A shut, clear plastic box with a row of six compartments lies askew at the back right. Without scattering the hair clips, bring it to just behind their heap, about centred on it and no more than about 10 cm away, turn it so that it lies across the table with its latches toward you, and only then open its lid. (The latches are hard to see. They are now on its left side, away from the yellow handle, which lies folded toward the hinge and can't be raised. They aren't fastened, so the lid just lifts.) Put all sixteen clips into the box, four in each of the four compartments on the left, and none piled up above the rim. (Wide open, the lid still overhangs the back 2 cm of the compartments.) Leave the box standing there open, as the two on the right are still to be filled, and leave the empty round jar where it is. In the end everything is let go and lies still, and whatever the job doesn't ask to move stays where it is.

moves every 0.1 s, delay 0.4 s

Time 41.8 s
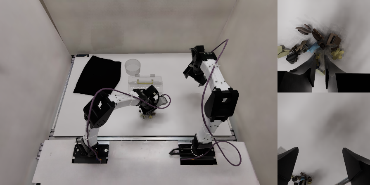C558 R586697396530591529571499430085 L514734359536593513535500406016

L472445523508513501500
L466461526507512502500
L463474530506512502500
L467478531506513501500
L471479532507514499500
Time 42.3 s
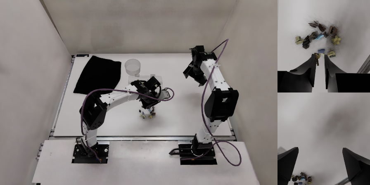C558 R586697396530591529571499430085 L514714362537591516527505404016

L473479535507514498500
L473482536507515497500
L475484535507515497500
L477489537506515498500
L480494538505514498500
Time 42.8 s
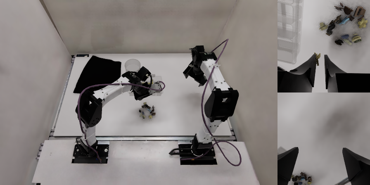C558 R586697396530591529571499430085 L502711375535592518519512403016

L484497538504514499500
L489504527503511499500
L494508516501509499500
L499511507500507498500
L502513506501506497500
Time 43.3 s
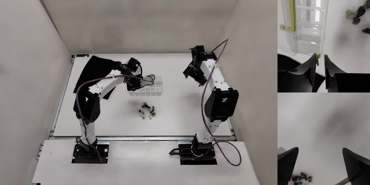C558 R586697396530591529571499430085 L492708391538590522509520402016

L503519505500505497500
L501524504500504497500
L500520504500503497500
L499517504500503497500
L499512506500502497500
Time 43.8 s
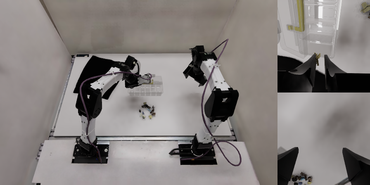C558 R586697396530591529571499430085 L490713397538590521503522402016

L499511506500502497500
L498512505500502498500
L498513502499503498500
L497512502499503498500
L497511503499502498500
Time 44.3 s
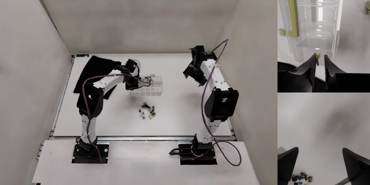C558 R586697396530591529571499430085 L490720398539590521502522402016

L497510502499502498500
L497507501499502498500
L498504500499502498500
L498502500499502498500
L498502500499502498500
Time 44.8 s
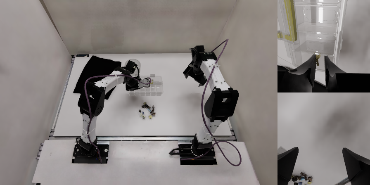C558 R586697396530591529571499430085 L490724399539590521502522403016

L498502500499502498500
L498502500499502498500
L498502500499502498500
L498502500499502498500
L498502500499502498500
L499502499
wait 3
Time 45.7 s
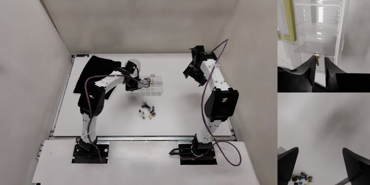C558 R586697396530591529571499430085 L489725399540589521501522402017

hold
L500500499500501500514
L500500499500501500506
hold
hold
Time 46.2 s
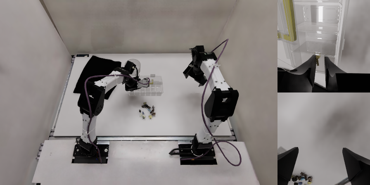C558 R586697396530591529571499430085 L489725399541589520501522402017

hold
hold
hold
hold
hold
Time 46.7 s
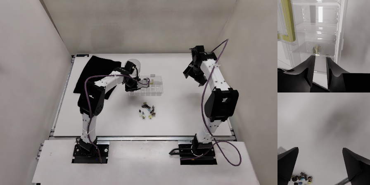C558 R586697396530591529571499430085 L489725399541589520500522402023

L500482495
L500465491
L502449484499500500515
L504432482501500499515
L513436467501506499511
L521450449498513500500
L526471432494519503500
L527486426491522504500
L523494425490523505500
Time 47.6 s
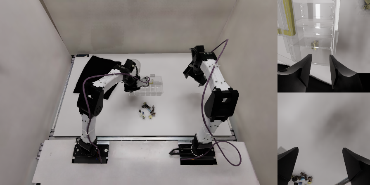C558 R586697396530591529571499430085 L489718397540590517499519402037

L520495425490523505500
L519496428491523504500
L519497429491524504500
L515507440492522503500
L511516450493519503500
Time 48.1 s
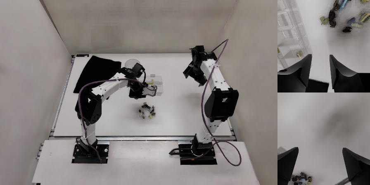C558 R586697396530591529571499430085 L500712375540592502476513404037

L504519465494514503500
L502518477496510502500
L504512488498506500500
L503512493499504500500
L503509494
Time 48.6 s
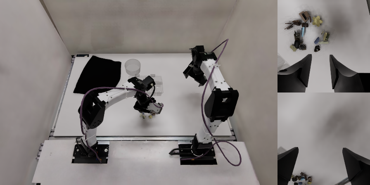C558 R586697396530591529571499430085 L507716355534593484452502413037

L503506495
L503503495
L502502494
L501502493
L501502493
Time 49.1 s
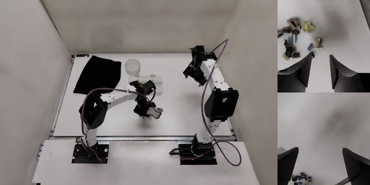C558 R586697396530591529571499430085 L507721351531593479446500416037

L501501493
L501501493
L501501493
L501501493
L501501493
L501501493
L501501493
L501501493
L500501494
L499501495
L498500497
L498500498
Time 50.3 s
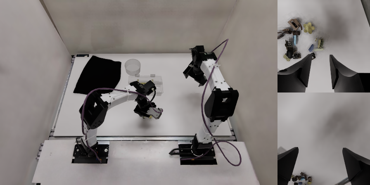C558 R586697396530591529571499430085 L508722351532593480445500416037

L498500498
L498500498
L498500498
L498500498
L498500498
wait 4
L501509497
L502518496
L502525496
L504526500
L506521505502499497500
L508512507503498496500
L508511507503498496500
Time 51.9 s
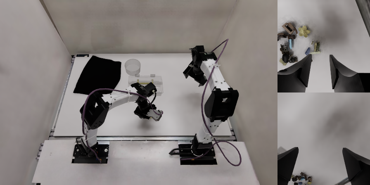C558 R586697396530591529571499430085 L508725348529593477443497418037

L508514507502498497500
L507516507502498497500
L507519507502499497500
L507522507502499497500
L507524506502499498500
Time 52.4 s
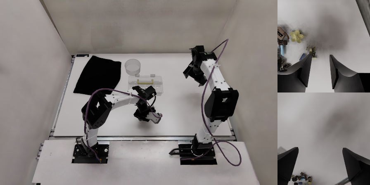C558 R586697396530591529571499430085 L507730347528593476443496418037

L507525506
L506524506
L506524506
L506524506
L506524506
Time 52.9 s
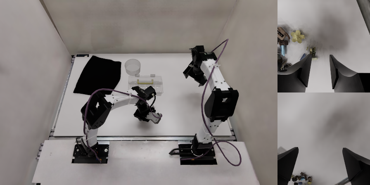C558 R586697396530591529571499430085 L507730347529593477443497418037

L505524506
L505524505
L505524505
L505524505
L504510504
L502497503
L501486502
L500475501
L500468505
L500462508502498498500
L500463511502498497500
L498466511502499497500
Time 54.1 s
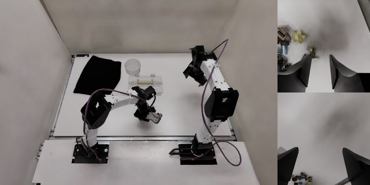C558 R586697396530591529571499430085 L507729347530593477443498418037

L498470510502499497500
L498473510503499497500
L499478509503499497500
L500480508503499496500
L501481509504498496500
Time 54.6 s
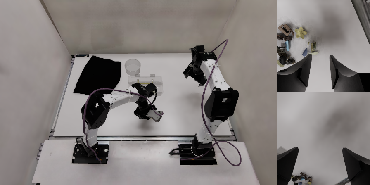C558 R586697396530591529571499430085 L507724347528593475443496418037

L502482510504498495500
L502482510504498495500
L502482510504498495500
L503482510504498495500
L503482510504498495500
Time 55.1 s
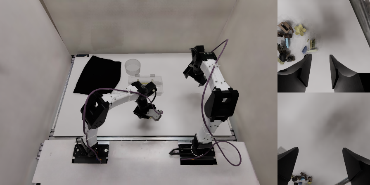C558 R586697396530591529571499430085 L506721347527593474443494418037

L503482510504498496500
L503482510504498496500
L503482510504498495500
L503482510504498495500
L502482510504498496500
L502482510504498496500
L502482509504498496500
L503482510504498495500
L503482510504498495500
L503482510504498495500
L503482510504498495500
L503482510504498496500
L503483509504499496500
L502486506503499497500
L500492503
L500494502
L500494502
L504502501
L509511499
L508512499
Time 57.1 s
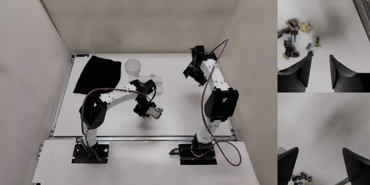C558 R586697396530591529571499430085 L507718349530593477443498418037

L506514500
L503514498
L502512497
L502511497
L502510497
L501511497
L501511497
L501511496
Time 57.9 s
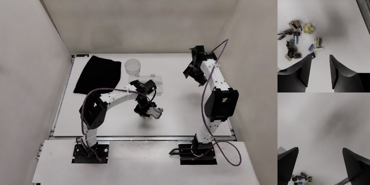C558 R586697396530591529571499430085 L508719350532592478443500418037

L501510496
L501511496
L501511496
L501511496
L501510496
L501511496
L501510497
L500509498
L500509498
L499509498
L499509498
L499509498
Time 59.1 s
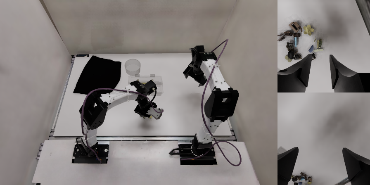C558 R586697396530591529571499430085 L509720350532592478443500418037

L500509498
L500509498
L500508498
L500507499
L499508499
L499507499
L501517498
L502526497
L502525497
L502526499
L503523501
L503523502
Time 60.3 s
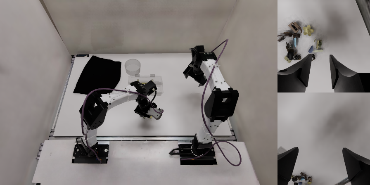C558 R586697396530591529571499430085 L509721349532592478444500417037

L502519501
L502517501
L502515501
L501515500
L500516500
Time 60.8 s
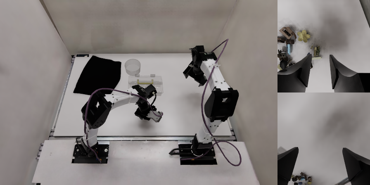C558 R586697396530591529571499430085 L509729348531592477444499417037

L500517500
L500517500
L500514500
L500511499
L500508500
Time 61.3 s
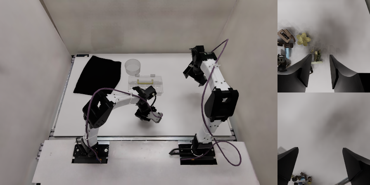C558 R586697396530591529571499430085 L509732349532592478444499417037

L499507499
L499507499
L499507499
L499507499
L499507499
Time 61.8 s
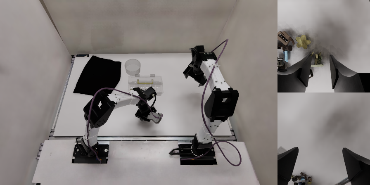C558 R586697396530591529571499430085 L510734349532592478444500417037

L499507499
L499507499
L499506499
L499506499
L499506499500500501494
L499506499500500501494
L498506498500500501488
L498506498500500502488
L498506499500500502488
L498506499500501502488
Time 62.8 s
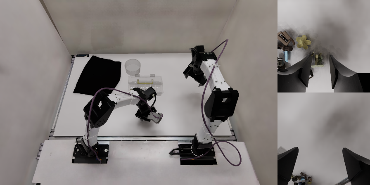C558 R586697396530591529571499430086 L510734349532592478444500417036

L498506499500501502489
L498506500500501502494
L498506500500501502494
L498489500501499501494
L498472500501498501504
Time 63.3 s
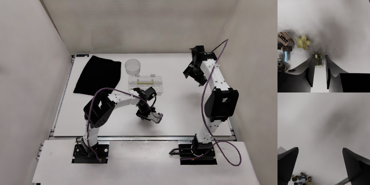C558 R586697396530591529571499430086 L510734349532592478445500417020

L498456500502496501500
L500440501503495500500
L499427510507489498500
L495421516508484497500
L489435528509481498500
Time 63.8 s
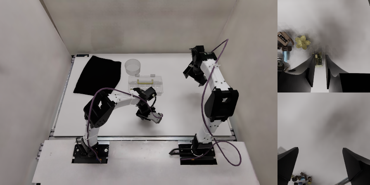C558 R586697396530591529571499430086 L509734348532592477445498416020

L484452537508480498500
L481468542507480500500
L480479548507481500500
L484482551508483499500
L486487552508484498500
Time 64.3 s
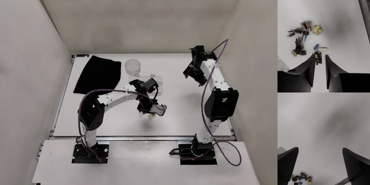C558 R586697396530591529571499430086 L512713352538592487455505411020

L487493555507484499500
L488495557508484498500
L491493559509485498500
L489492559510485497500
L487491560510486497500
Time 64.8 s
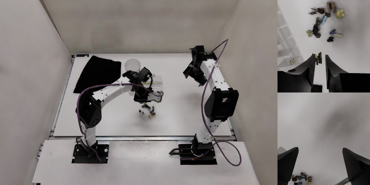C558 R586697396530591529571499430086 L505708367540592499475510404020

L485491559510486497500
L488497549509489498500
L492503539508492498500
L496509528507495499500
L498513522506497499500
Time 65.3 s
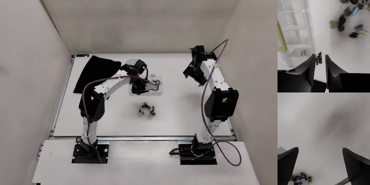C558 R586697396530591529571499430086 L501710385540591510491514401020

L497519519505497500500
L495523517504497500500
L495518516504497500500
L495515516504497500500
L496511517505498500500
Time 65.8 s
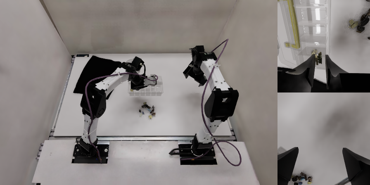C558 R586697396530591529571499430086 L500713393541590516498518402020

L496511516504498500500
L495512514504498500500
L495511514503498500500
L495510513504498500500
L496508514504498500500
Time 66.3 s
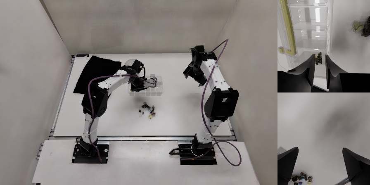C558 R586697396530591529571499430086 L500720395541590516498519402020

L495508513504498500500
L495505512503498501500
L495503511503498501500
L495502511503499501500
L496500511503499500500
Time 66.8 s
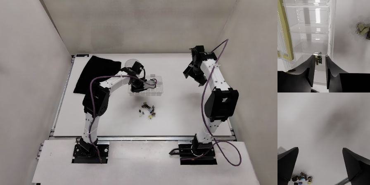C558 R586697396530591529571499430086 L500724396541590517499519402020

L496499511504499500500
L496499511504499500500
L496498511504499500500
L496499510504499500500
L496499510503499500500
L496499510503499500500
L496498510503499500500
L495498510503499500500
L496498510503499500500
L496498510503499500500
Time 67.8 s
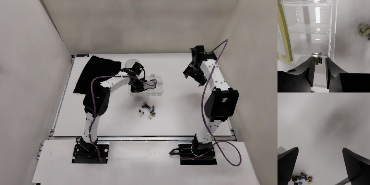C558 R586697396530591529571499430086 L499726396541590517499519402020

L496498510503499500500
L496498510503499500500
L495498510503499500500
L496498509503499500500
L497498508503499500500
L499499506
L499499505
L499499504
L498499504
L498500503
L498499503
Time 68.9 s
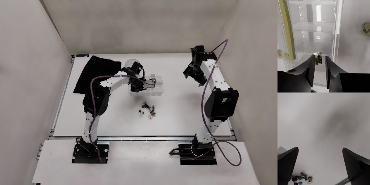C558 R586697396530591529571499430086 L499726398542589518500520402020

L498499503502500501514
L498500503502500501506
L498500503
L498500503
L498500503
L498500503
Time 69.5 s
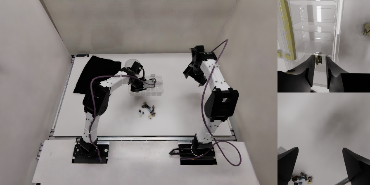C558 R586697396530591529571499430086 L499726398542589518500520402025

L498500502
L498500502
L498500502
L499481497
L500462492
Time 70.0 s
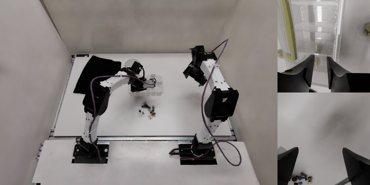C558 R586697396530591529571499430086 L499725398542589519501521402026

L501446483500503502511
L503431476500506501511
L506440455498516502509
L507457433494525503500
L507477417490533505500
L506492409486538506500
L502509417485536506500
L500517427486533505500
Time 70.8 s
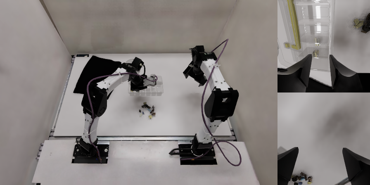C558 R586697396530591529571499430086 L499714393540590515495519402036

L498520446490526503500
L499519462493520500500
L500511477496514498500
L502505486498509497500
L505499492499506497500
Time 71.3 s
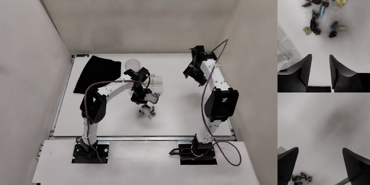C558 R586697396530591529571499430086 L502717368533594488457503410036

L505497493499504497500
L504496492498503497500
L503496491498503498500
L503497491498503498500
L502497491498503498500
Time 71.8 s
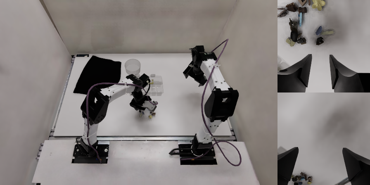C558 R586697396530591529571499430086 L501723362530593480446499416036

L502497490498503498500
L502496490498503499500
L502496491498502499500
L502495491498502498500
L502495491498502498500
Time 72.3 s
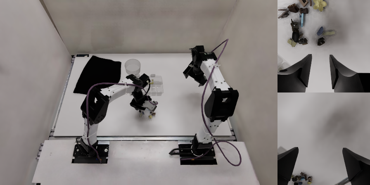C558 R586697396530591529571499430086 L501723362530593480446500416036

L502495491498502499500
L502495491498502499500
L502494491498502499500
L502494491498502499500
L502495491498502499500
L502494491498502499500
L502494491498502499500
L502495491498502499500
L502494491498502499500
L502494491498502499500
L502494491498502499500
L502494491498502499500
L502494491498502499500
L503495492498502498500
L502495493
L500495495
L499495496
L498495497
L498495497
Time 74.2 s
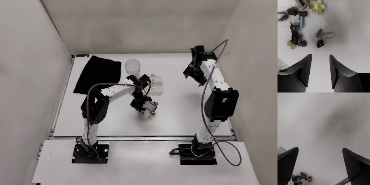C558 R586697396530591529571499430086 L502723361531593479445500416036

L498496497
L498496498
L498496499
L499506497
L500516496
